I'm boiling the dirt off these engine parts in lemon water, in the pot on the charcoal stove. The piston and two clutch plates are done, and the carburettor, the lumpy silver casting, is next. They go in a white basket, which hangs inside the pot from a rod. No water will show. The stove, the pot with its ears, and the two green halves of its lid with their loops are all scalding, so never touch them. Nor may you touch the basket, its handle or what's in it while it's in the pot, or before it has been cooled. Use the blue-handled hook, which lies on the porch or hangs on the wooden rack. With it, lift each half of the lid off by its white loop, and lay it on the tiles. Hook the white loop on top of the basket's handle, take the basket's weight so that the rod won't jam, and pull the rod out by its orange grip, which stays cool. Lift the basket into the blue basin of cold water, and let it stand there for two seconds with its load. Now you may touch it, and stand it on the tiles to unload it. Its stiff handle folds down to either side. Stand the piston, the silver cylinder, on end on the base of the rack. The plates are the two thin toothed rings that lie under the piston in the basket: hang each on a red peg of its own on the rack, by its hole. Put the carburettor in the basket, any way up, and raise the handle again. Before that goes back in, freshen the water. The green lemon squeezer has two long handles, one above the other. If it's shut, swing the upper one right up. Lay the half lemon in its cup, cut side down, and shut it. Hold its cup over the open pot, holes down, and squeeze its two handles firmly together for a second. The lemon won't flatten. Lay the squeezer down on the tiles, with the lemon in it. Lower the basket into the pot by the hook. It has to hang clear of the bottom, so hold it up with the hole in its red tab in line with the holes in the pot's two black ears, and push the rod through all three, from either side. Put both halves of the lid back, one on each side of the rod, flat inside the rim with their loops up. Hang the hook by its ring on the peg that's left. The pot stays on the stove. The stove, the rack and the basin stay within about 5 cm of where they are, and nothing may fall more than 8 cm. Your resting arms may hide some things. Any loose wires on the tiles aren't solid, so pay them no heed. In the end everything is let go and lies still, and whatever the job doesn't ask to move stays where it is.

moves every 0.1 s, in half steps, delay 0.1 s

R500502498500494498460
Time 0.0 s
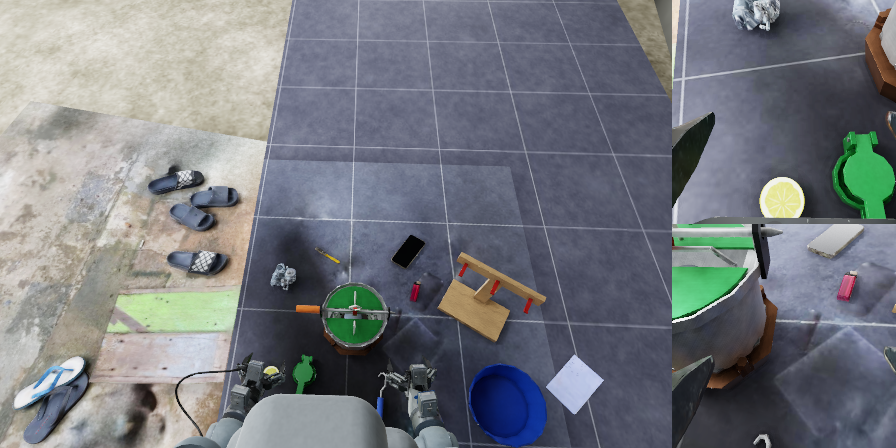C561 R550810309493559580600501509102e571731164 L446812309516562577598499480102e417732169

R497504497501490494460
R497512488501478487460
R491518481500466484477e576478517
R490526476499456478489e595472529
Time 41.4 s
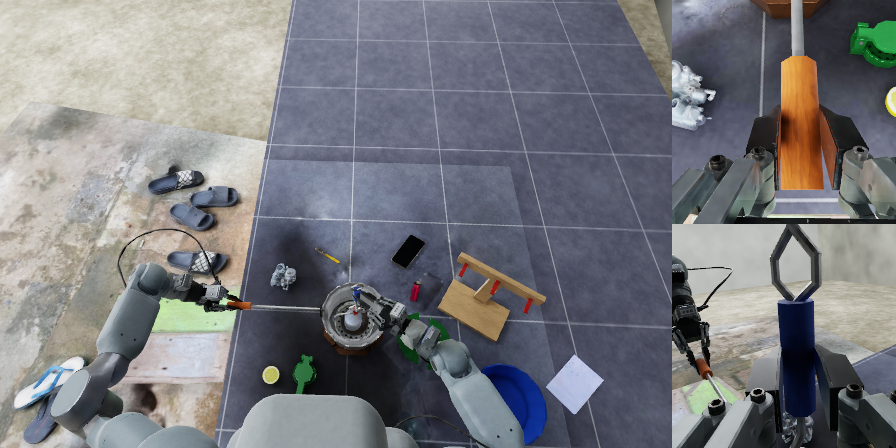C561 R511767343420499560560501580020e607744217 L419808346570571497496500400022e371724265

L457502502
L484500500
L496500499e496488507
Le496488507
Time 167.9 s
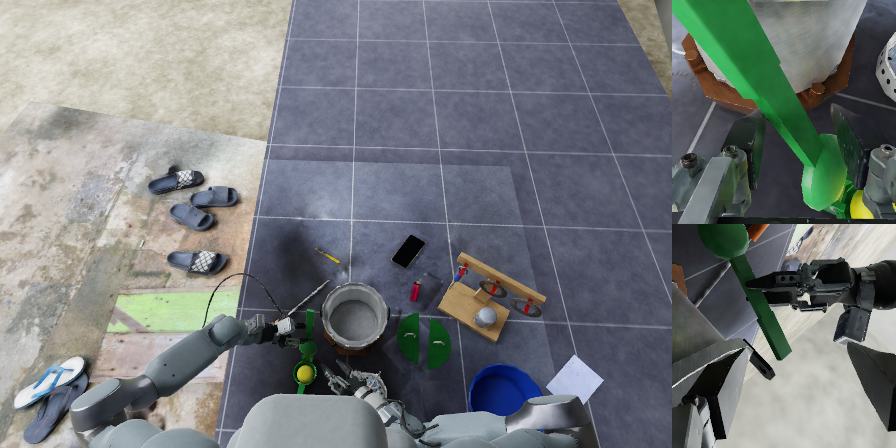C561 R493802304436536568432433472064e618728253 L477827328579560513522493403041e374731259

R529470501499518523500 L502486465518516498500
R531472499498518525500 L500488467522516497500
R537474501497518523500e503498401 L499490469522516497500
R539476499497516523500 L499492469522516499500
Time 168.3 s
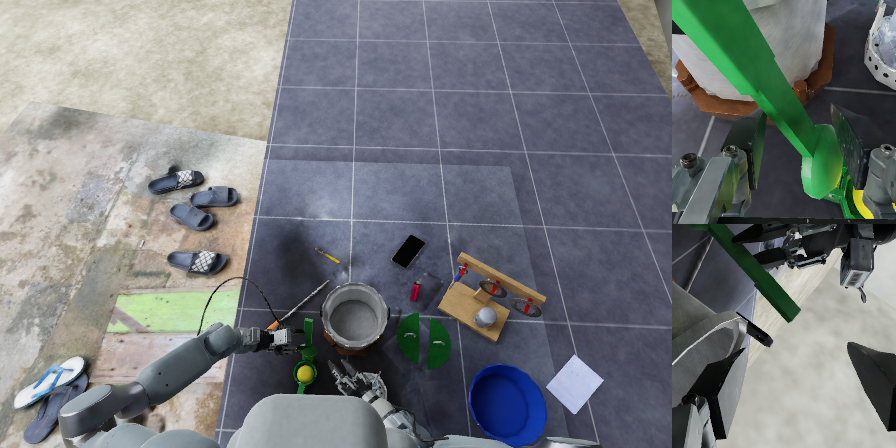C561 R498795304439525575442421479064e621729234 L476825322581558514511508401041e371728256

R537474499497516523500 L497492472522516499500
R563470495494518534500e508472432 L496492458532522496500
R588464491488518546500 L495492446544528496500e488490466
R617482482486514546531 L494502433547530497500e489494462
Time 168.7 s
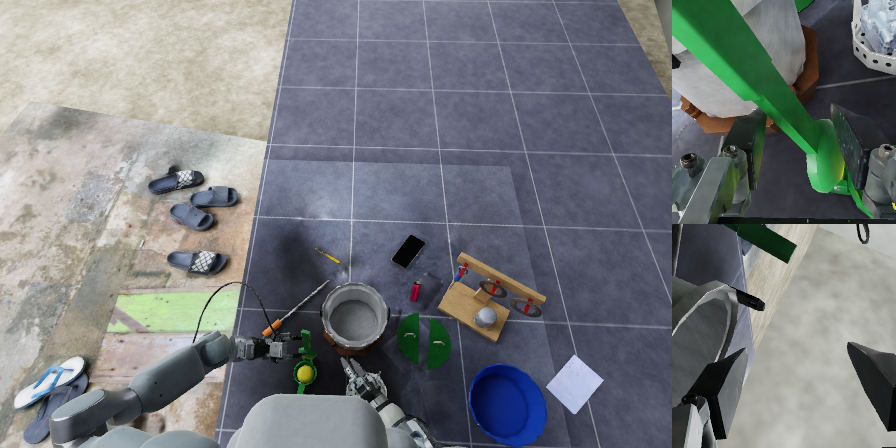C561 R508788304444514581461409489064e622725220 L474824315583554514497531405041e368726252

R624492476488508544531e524434463 L495504435547528497500
R625512472490506537523e516448465 L495510435546526495500
R625520472493506532507 L494518433546524495500
R584522480496502519500 L494524448536518497500
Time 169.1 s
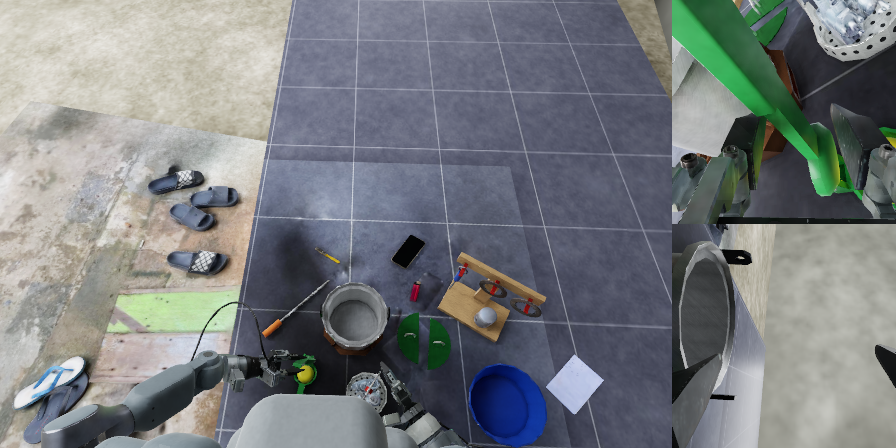C561 R532786300446502584492400497094e626714214 L472826302587547514479562425041e367725246

R544520487498500507500 L497522464526512498500
R521508493499500504500 L498518476526510496500
R521508493499502504500 L497522472526510498500
R515506494 L495540462535514500500e513520503
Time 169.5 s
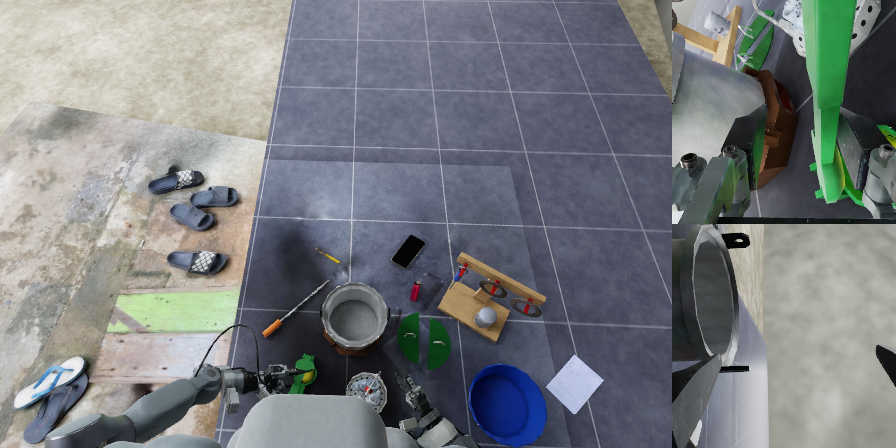C561 R541788298447499585500400499095e627712213 L471830293590542515473577443041e368728242

R507506496 L495552454547518497500e522532505
L495564454545520499500
L492566465542518502500
L492558477536512504500
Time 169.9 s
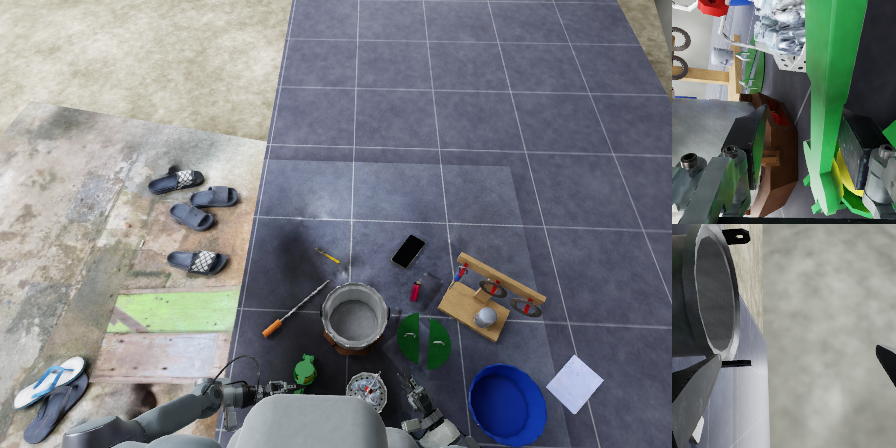C561 R542789298447499585500400499095e627712213 L470840285592536515468591474041e372734242

L494554483530510505500
L497538488519506504500
L499524494511504502500
L489504498
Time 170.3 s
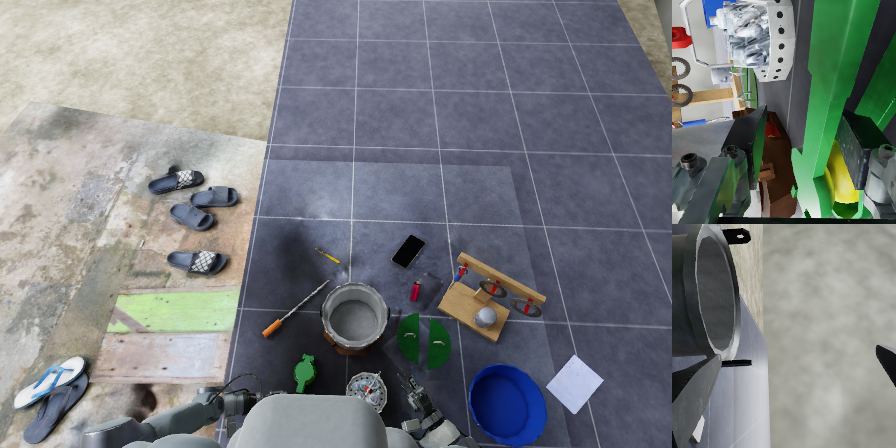C561 R543789298447499585500400499095e627712213 L469850281592536515465593493041e377740243

L481494498
L458484498
L447476492
L455480492
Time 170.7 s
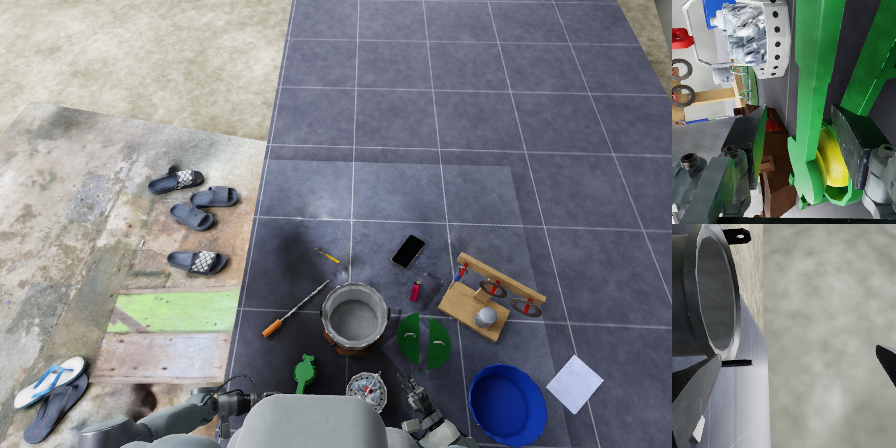C561 R543789298447499585500400499095e627712213 L463848281592536515465593495041e375738242

L472484494
L493490498
L500496498
L504498499
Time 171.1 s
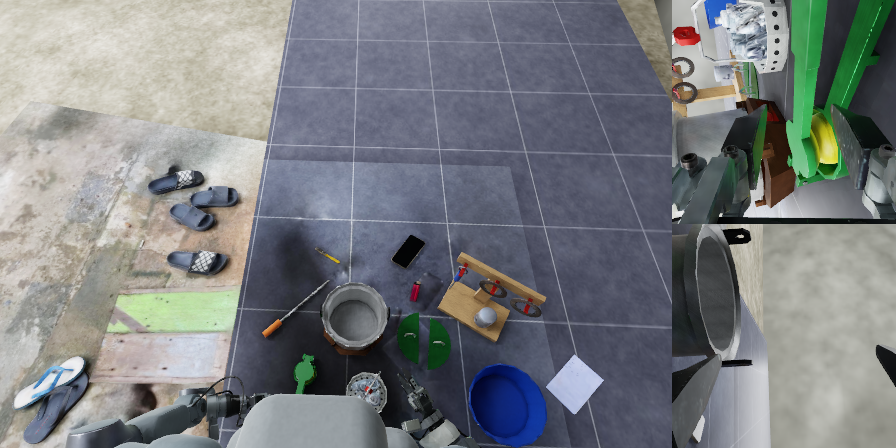C561 R543789298447499585500400499095e627712213 L457846280592536515464593495041e372734242

L504498499
L504498499
L504498499
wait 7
L502500501499502506514
L503498503498504511514
L509492510495510524511
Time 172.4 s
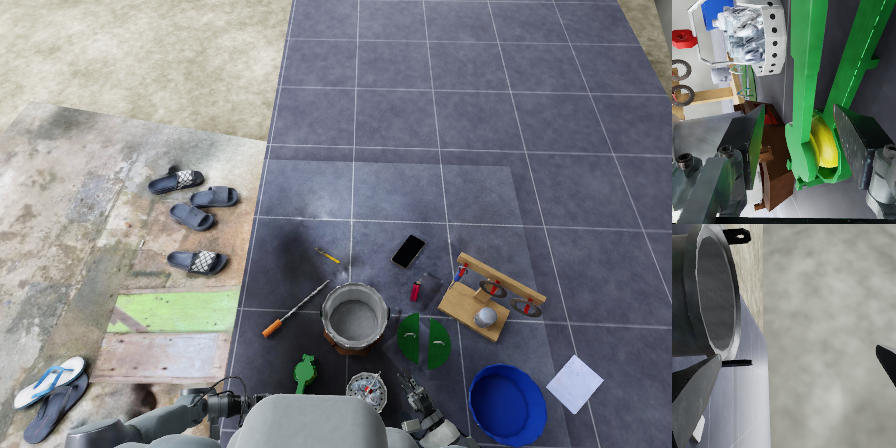C561 R543789298447499585500400499095e627712213 L458846279591539514462592495048e371733242

L512490518496514536500
L520478522499514531500
L523478517498512525500
L517484512496510526500
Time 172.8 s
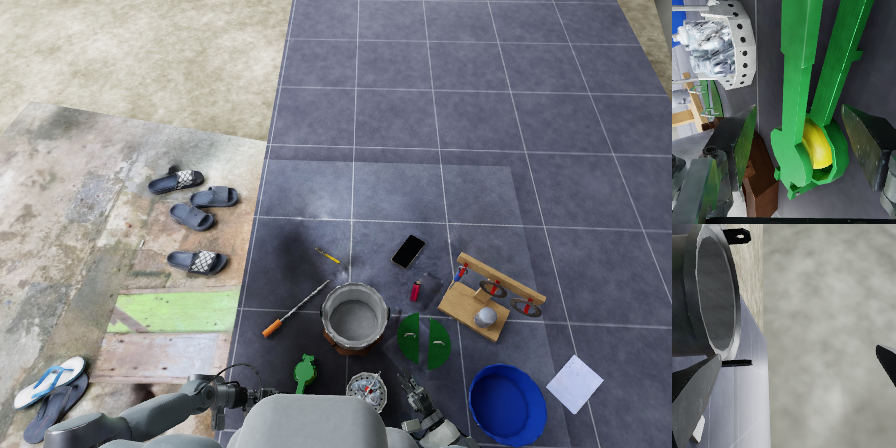C561 R543789298447499585500400499095e627712213 L459846281580559505441581496054e367725244

L514484515498510525500
L516484515498510525500
L514484517498510525500
L514484517498510525500
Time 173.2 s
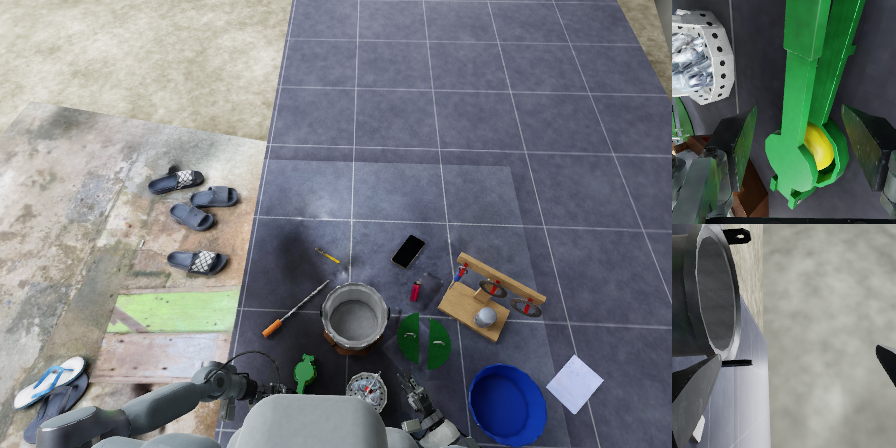C561 R543789298447499585500400499095e627712213 L461845283567574498426567498054e366723246

L514486517498512525500
L518486514498512525500
L516486517498510525500
L516488515498510525500
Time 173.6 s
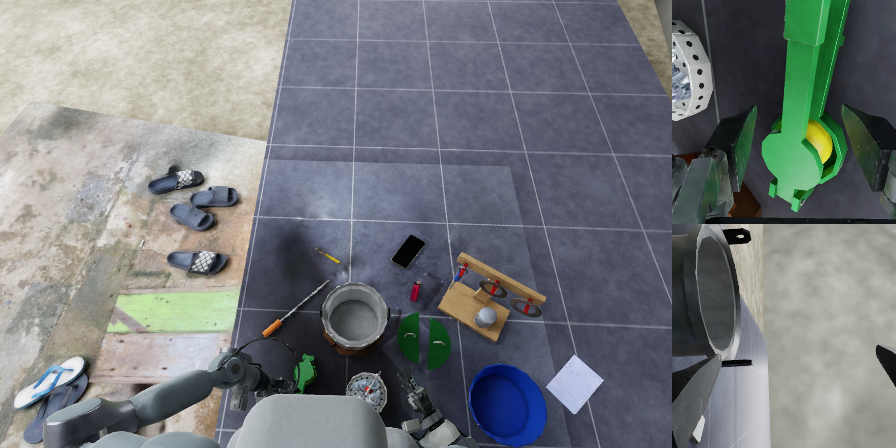C561 R543789298447499585500400499095e627712213 L462844285550586491414550503054e367725251

L516488515498512525500e523518552
L516488515498512525500e527516561
L512490516498512527500
L512492514498510527500
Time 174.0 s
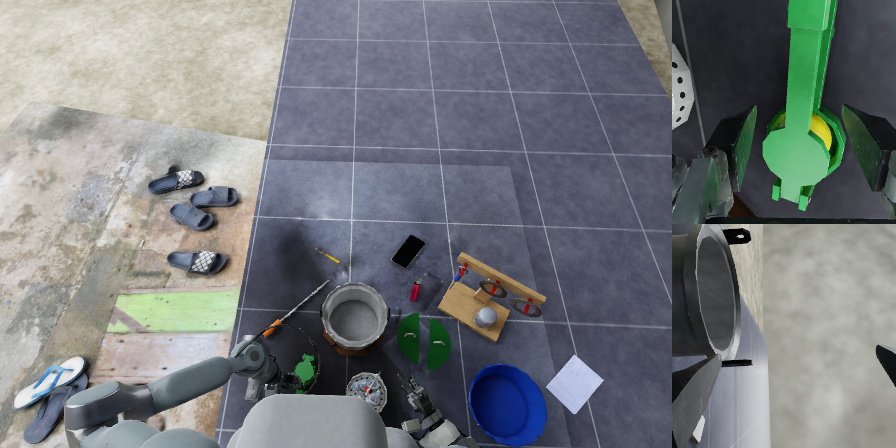C561 R543789298447499585500400499095e627712213 L464842287531594486406533509054e373729260

L513492511496512526500
L513490513495514532500e560524578
L511492520497514538500e577520597
L509494520499512529500
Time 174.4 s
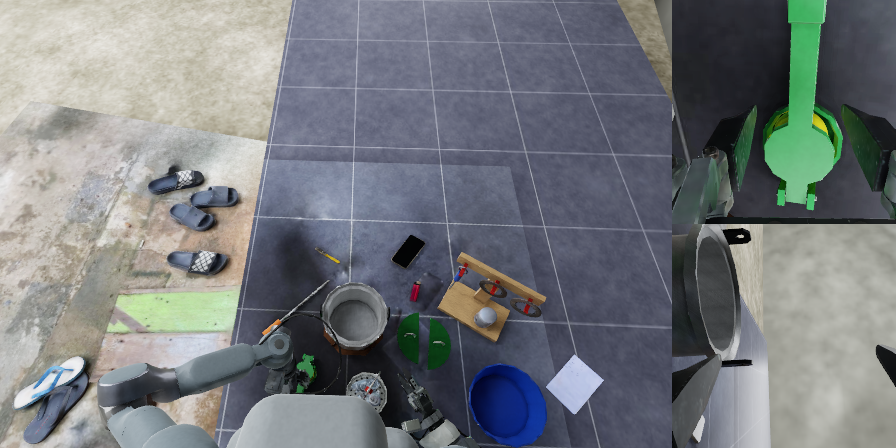C561 R543789298447499585500400499095e627712213 L467840289509598481402512516054e382735271

L501498514498508519500
L494502508498502511500e519492535
L497500505e508488523
L493500506
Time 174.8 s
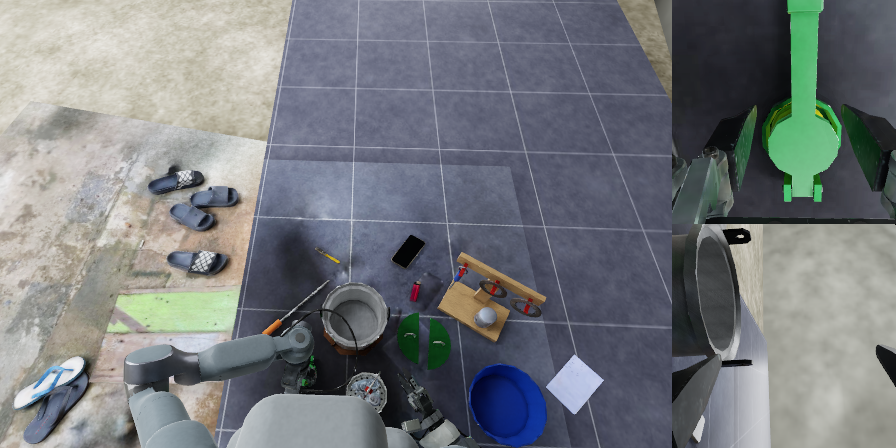C561 R543789298447499585500400499095e627712213 L469839290497598480402501521054e391737281

L495500503
L496500501
L496500501
L496502501
L496502501
L494500501
L495500503
L497500503
L497500503
L497500503
L494512499
L493524498
L493546489e509498512
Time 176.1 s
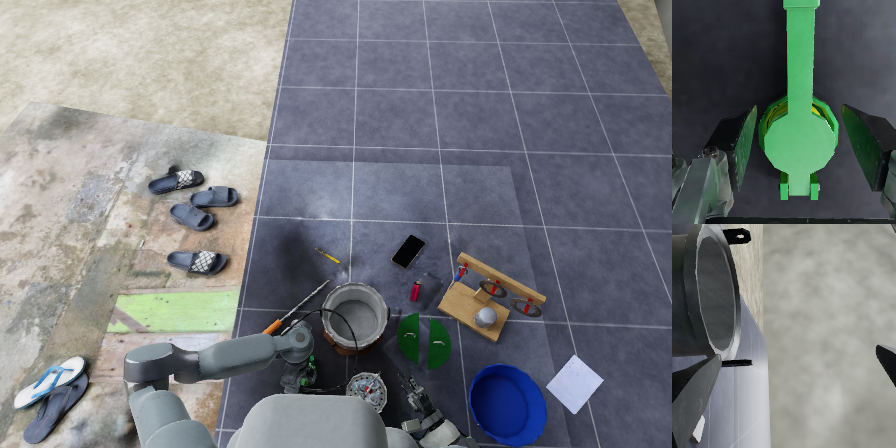C561 R543789298447499585500400499095e627712213 L468841291496598480402501521054e391736282

L494560483e513502513
L487562489501500504500
L487558491
L492554485
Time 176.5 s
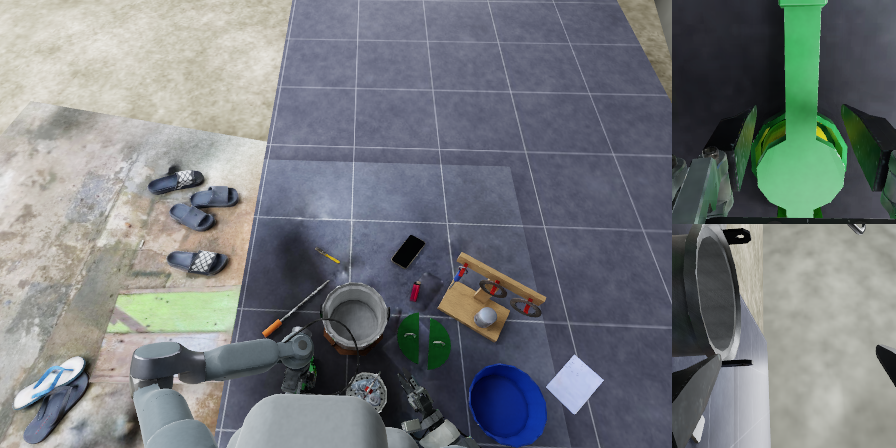C561 R543789298447499585500400499095e627712213 L467851289496598480402500521054e394737283

L493550487
L494536491e512502507
L495524495e507496513
L494510501500500502460
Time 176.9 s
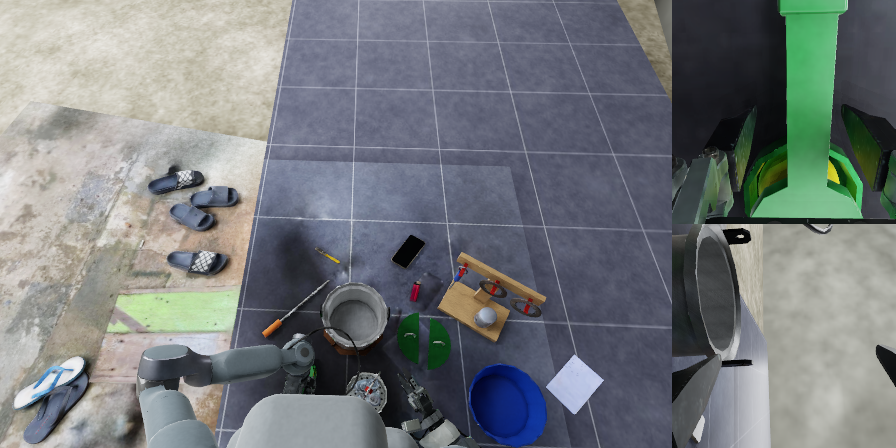C561 R543789298447499585500400499095e627712213 L467860286496598480402500521054e396740283

L497502503500498500460
L499500502500498500460
L499500502500500500475
L499500502500500500481
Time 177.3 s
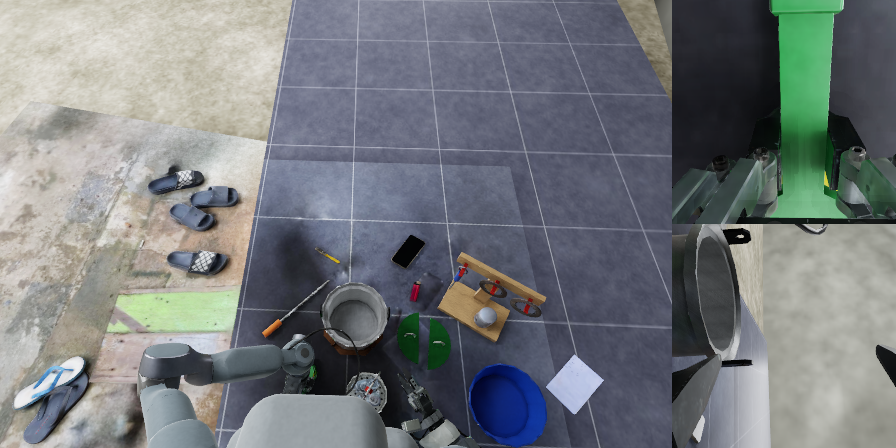C561 R543789298447499585500400499095e627712213 L467860286496598480402500520020e397739283

L499500502500500500481
L499500502500500500481
L497492503
L497482503
L500458502
L506440501
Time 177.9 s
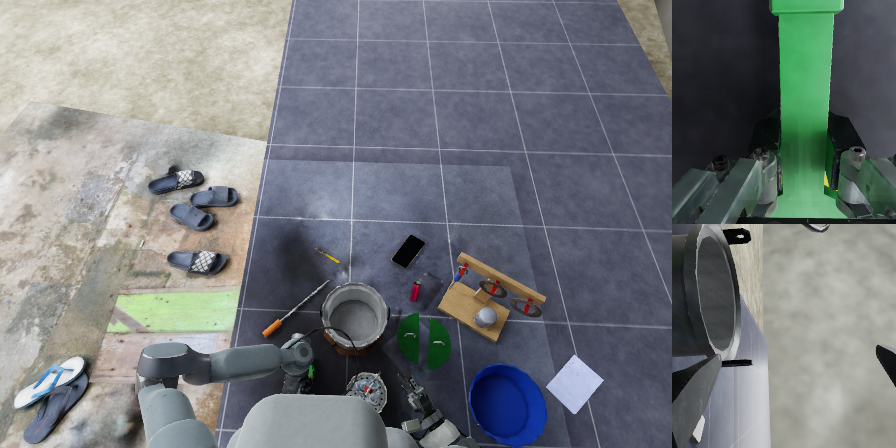C561 R543789298447499585500400499095e627712213 L465858286495598479402499520020e395738284

L509430504
L507430504
L507448504
L507464504e492476518
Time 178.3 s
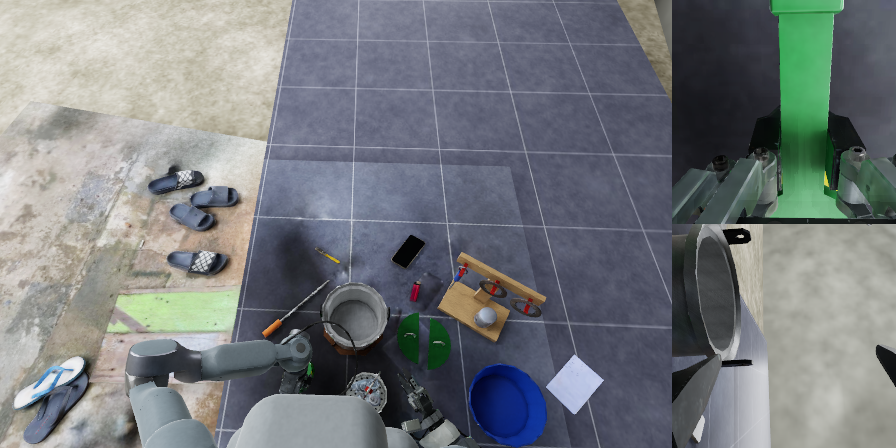C561 R543789298447499585500400499095e627712213 L466846286495598479402499520020e391734285

L504482501e498482517
L500492502
hold
hold
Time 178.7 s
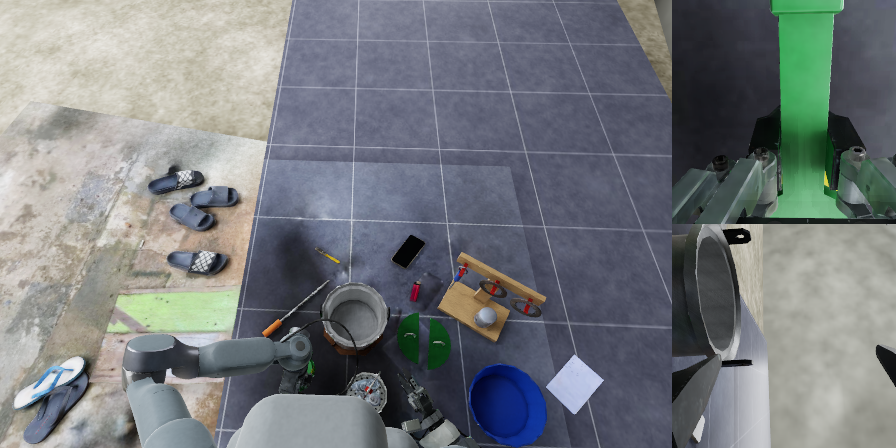C561 R543789298447499585500400499095e627712213 L466843286495598480402500520020e391731287

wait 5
L503490503500496500490
L504480507
L509456522502488500490
L516436531502482500490
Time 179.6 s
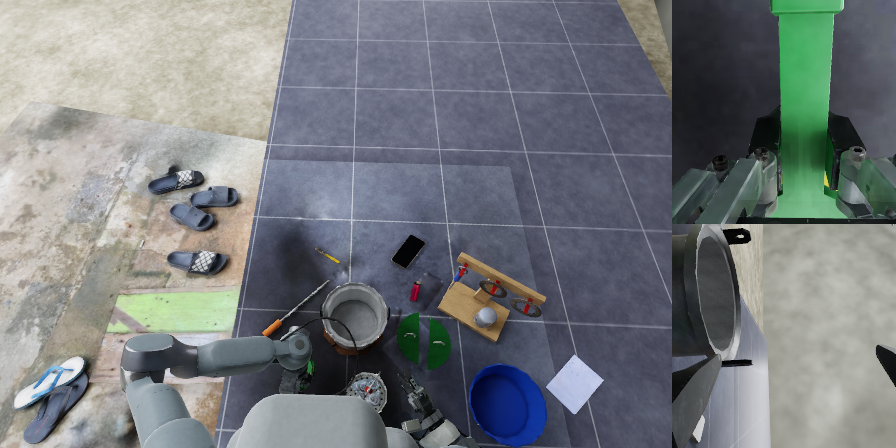C561 R543789298447499585500400499095e627712213 L467840287496598479401500517020e390730287

L522414542502478500490e492460525
L525402545501476498490e491452533
L525398552502476500490
L524400550502474500490
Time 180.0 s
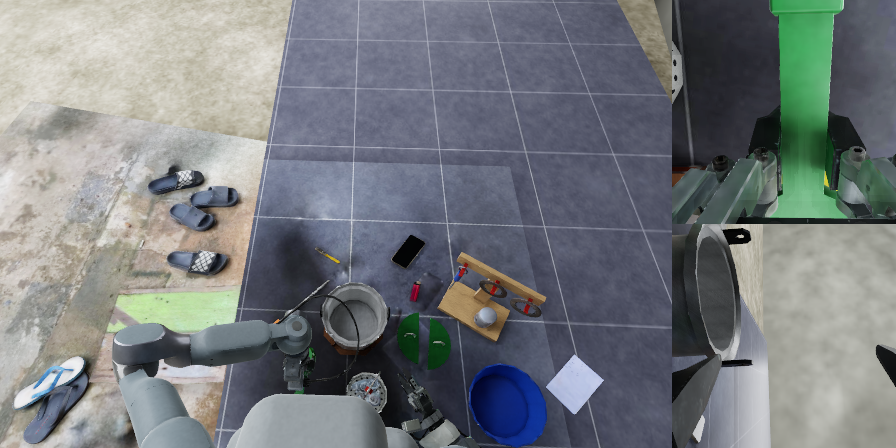C561 R543789298447499585500400499095e627712213 L471823293500598478400500500020e388723291

L535402551501474498490
L537406553501474498490e510444541
L548414556502474500490e523440554
L556420561504474501490
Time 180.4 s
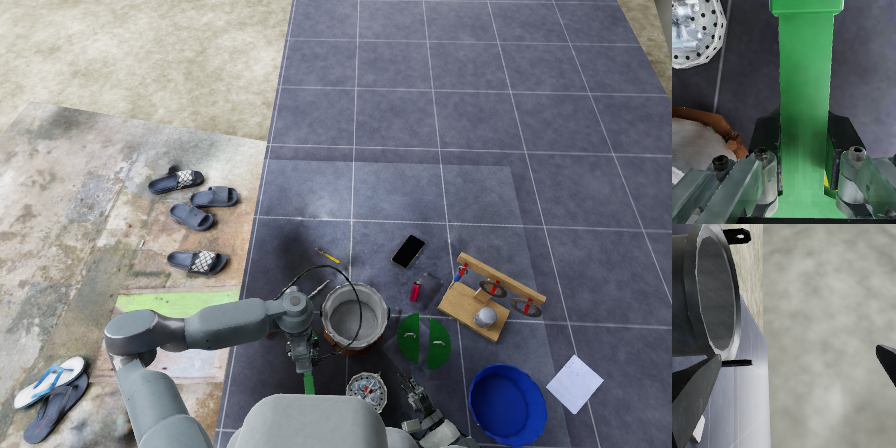C561 R543789298447499585500400499095e627712213 L478804302505597478402500480020e389715297

L568440560502474500490
L577452564502474500490
L587470561502476500490e572464559
L593482560500476500490e580458559
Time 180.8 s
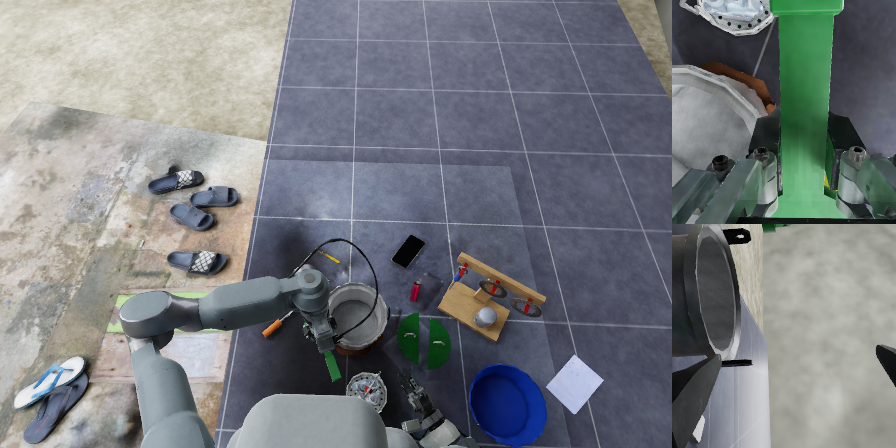C561 R543789298447499585500400499095e627712213 L492793313509597480407501463020e399710306

L589500561502480501490
L594514556500482502490
L584520544500484500490
L577520537500486500490e576484527
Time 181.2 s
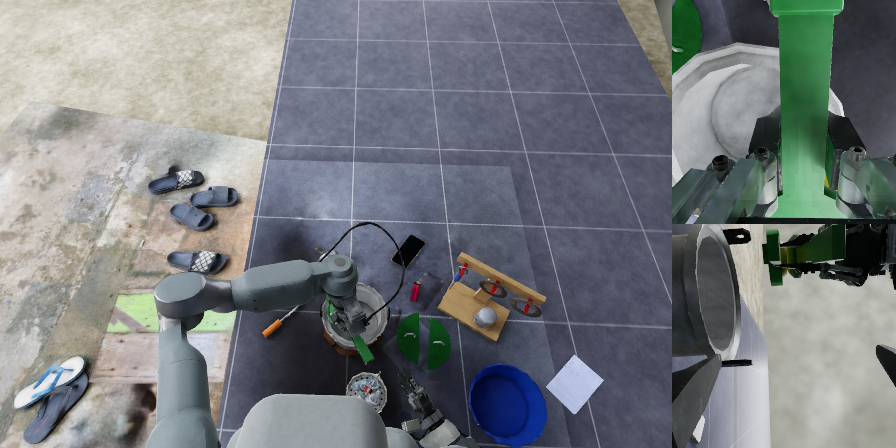C561 R543789298447499585500400499095e627712213 L511793323511598481413501451020e416706316

L548516528500490500490e555470522
L528512524
L508508515
L505504505
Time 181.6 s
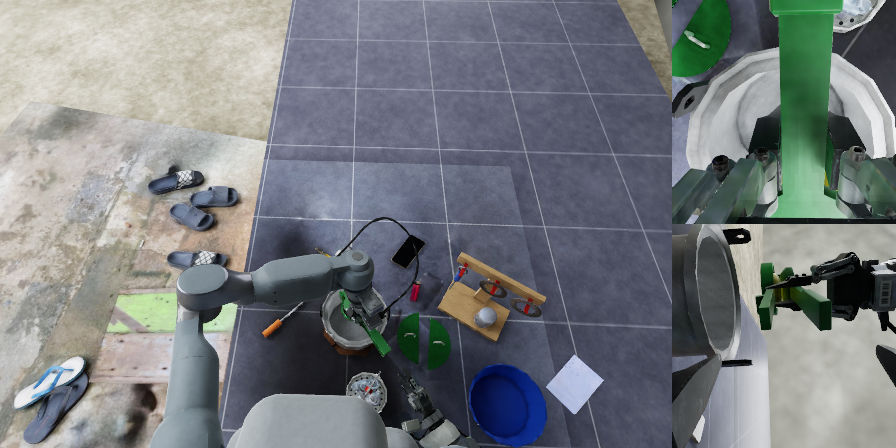C561 R543789298447499585500400499095e627712213 L521795327513598482416501446020e426704319

hold
hold
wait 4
R494500508
R489500515
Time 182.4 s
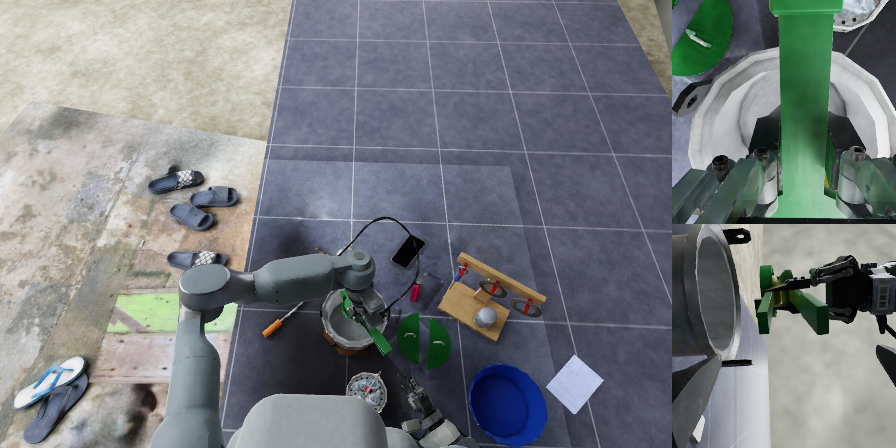C561 R543789298447499585500400499095e627712213 L521796327513598482416501446020e426704319

R479496534
R468494547500498500500
R464492554
R467492553
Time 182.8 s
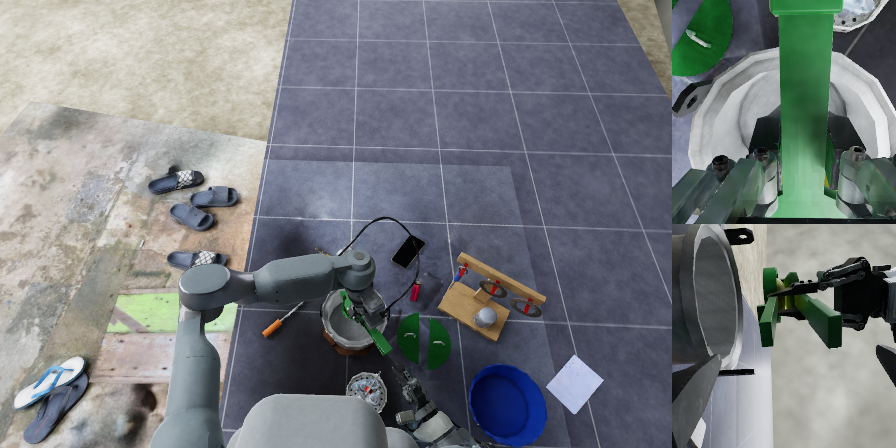C561 R538790304447500585500400500095e626715214 L521796327513598482416501446020e426704319

R472492546
R476492539
R484494527
R490496519
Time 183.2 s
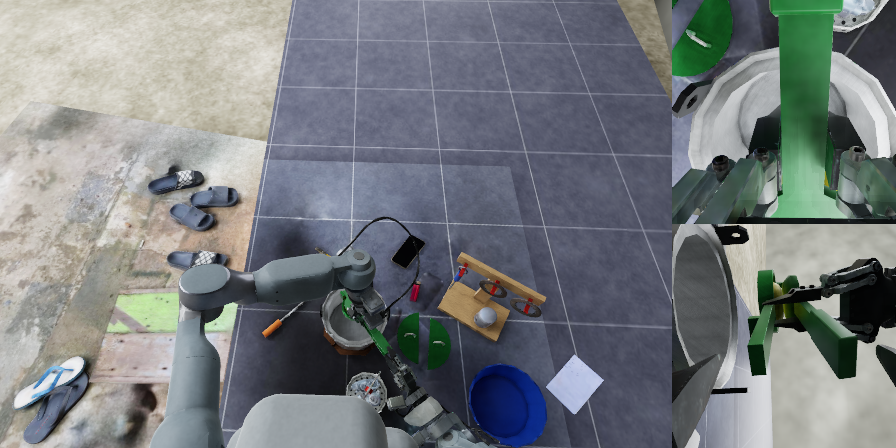C561 R533789312447500585500400500095e624720215 L521796327513598482416501446020e426704319

R494496510501500498460
R497496505501500498460
R499496502500500500460
R500498502500500500460
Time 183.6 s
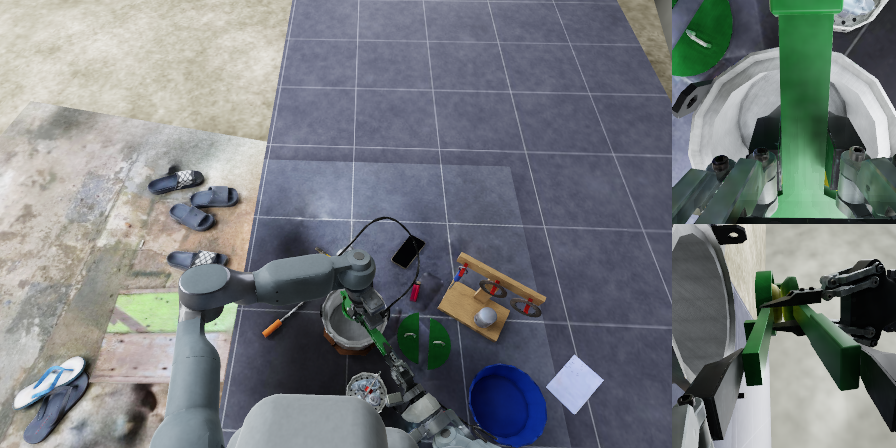C561 R532789313447500585499400500063e623721215 L521796328513598482416501446020e426704319

R500498502500500500460
R500498502500500500460
R500498502500500500460
hold
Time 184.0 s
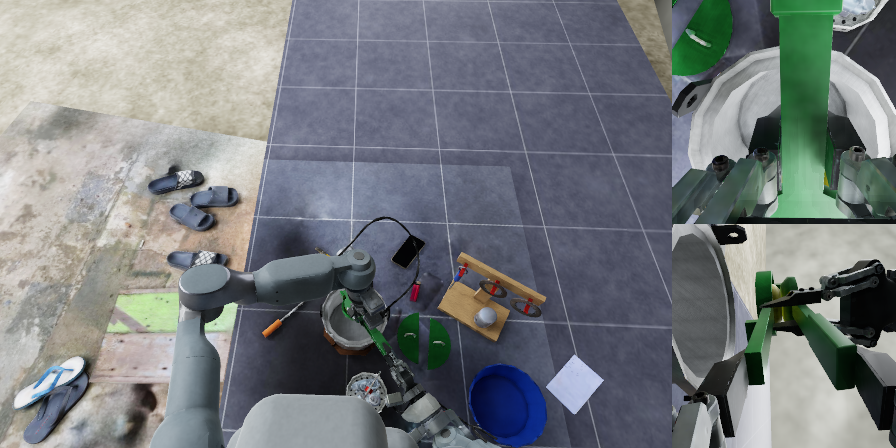C561 R532789313447500585499400500058e623721215 L521796328513598482416501446020e426704319

hold
hold
hold
L500498500500500500508
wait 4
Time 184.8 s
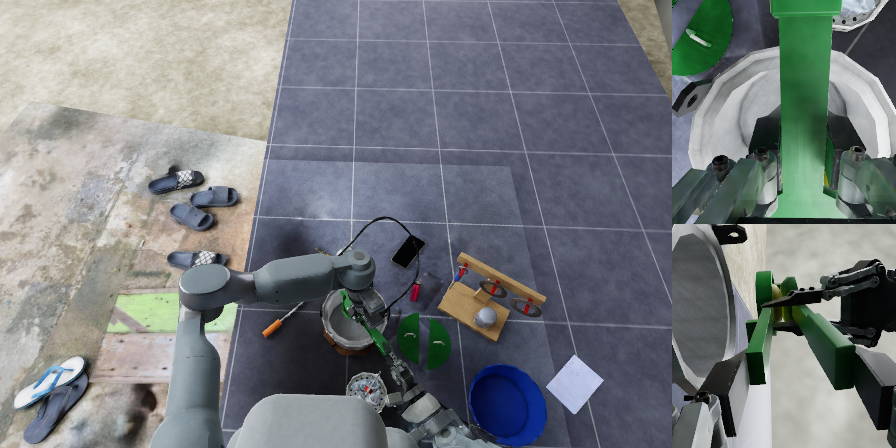C561 R532789313447500585499400500057e624721215 L521795328513598482416501446020e426704319

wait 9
L500500498500500500490
hold
hold
hold
hold
hold
hold
hold
hold
R500500500500500500535
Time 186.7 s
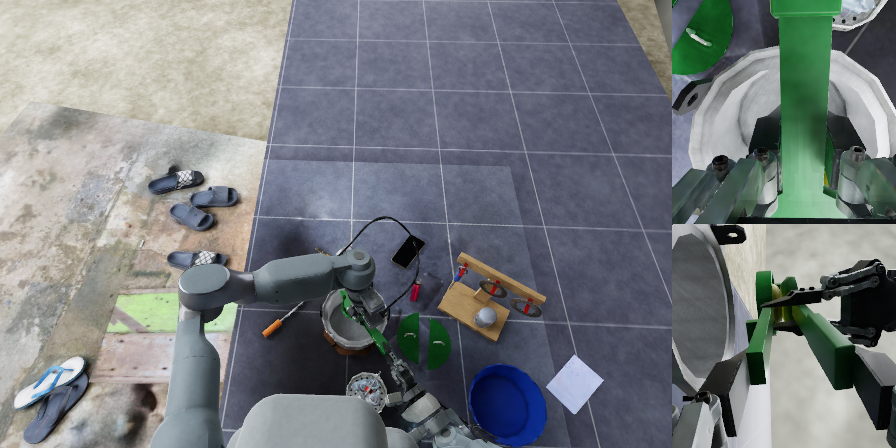C561 R532789314447500585499400500056e624721215 L521795328513598482416501446020e426704319

R500500500500500500535
R500500500500500500530
R500502498500498500512 L499502504
L499502504
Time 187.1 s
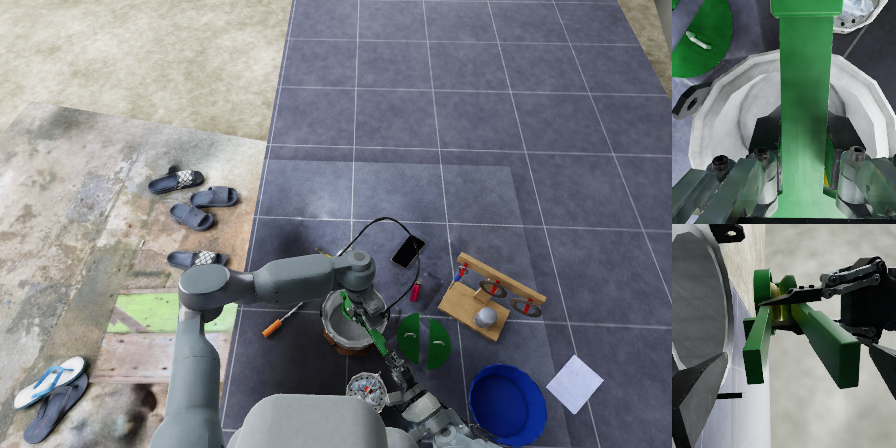C561 R532789314447500585500400500088e624721215 L521795327513598482416501446020e426704319

L499502504
R499504496 L499502504
R499502496
R504502489
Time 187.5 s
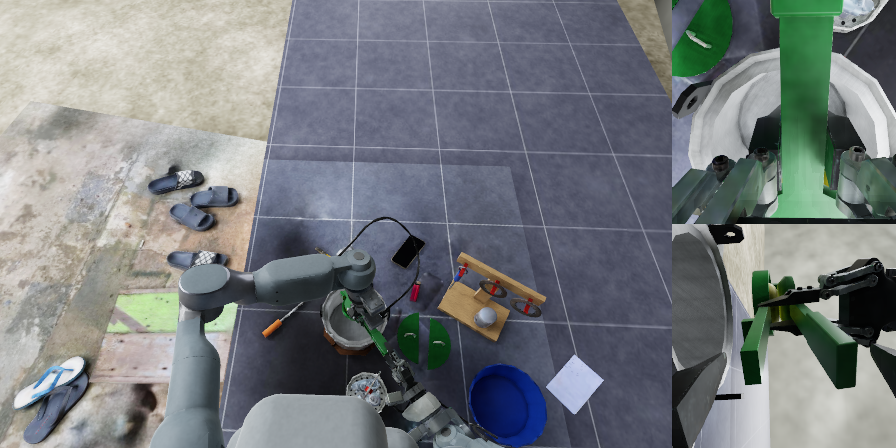C561 R532789314446500584500400499089e624720215 L521795327513598482416501446020e426704319

R510502481
R524504463498502500500
R537506450499502502500 Le504474507
R554514460498508511500 L492498492e496470507
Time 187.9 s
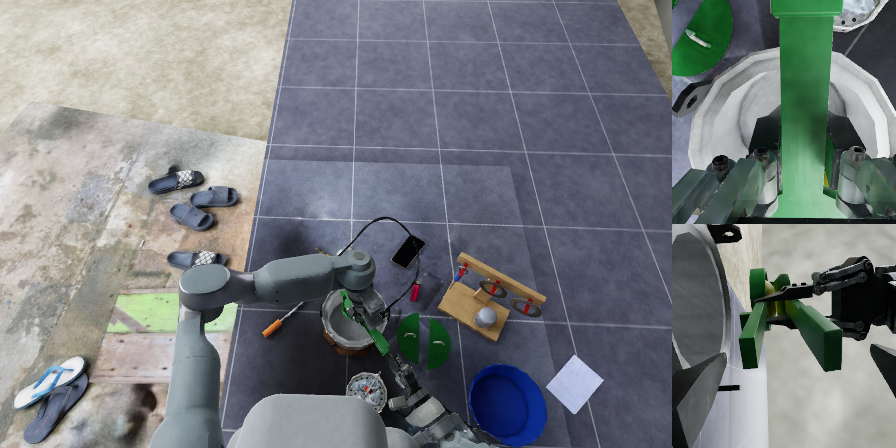C561 R535788310447498585501400498089e624719215 L521796327513598482416501446020e426704319

R565520480497514521500 L481494488
R574528524497524532500 L461490466
R576532558497530540500 L449488449
R575532581501532545500 L432490432
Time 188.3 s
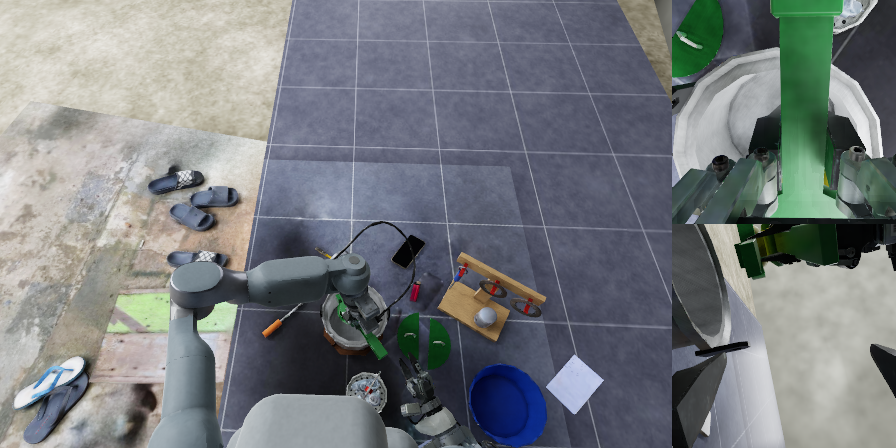C561 R549791310459491591519402499089e621722211 L516795323513598482416501446020e421700319

R575532589501532547500 L426492421e423474477
R571534590501534547500e430586492 L418502417498504500490e419478472
R568532587501534547500e425582495 L416510417
R565532581501534547461 L418530425
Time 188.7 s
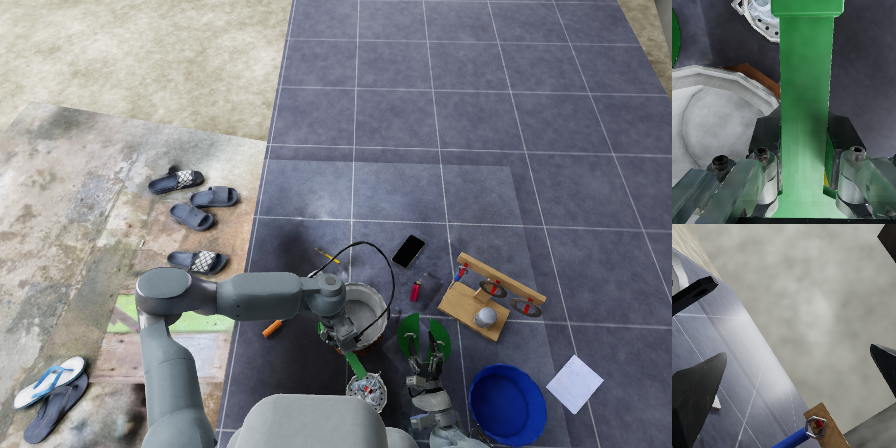C561 R563797327486481597551415491089e610738210 L501795309512598482416501446020e406697314

R564530577501534547461 L423544426498504500490
R557530573501534547470 L429564435
R554530571501532547489 L436576446
R551530568501532547500 L442590456
